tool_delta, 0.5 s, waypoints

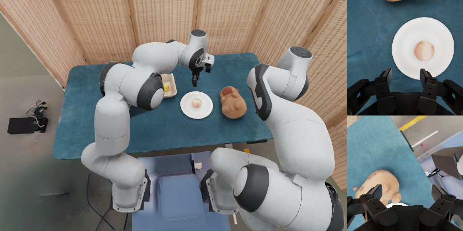R 415 779 486, 0 100 0, -44 0 -90, 85. L 139 917 738, 7 100 -4, -21 -3 -98, 50. Camera 1086, 1 88 48, 100 -1 0

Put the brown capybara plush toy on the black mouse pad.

R500500500500500500500 L719502486496515548501
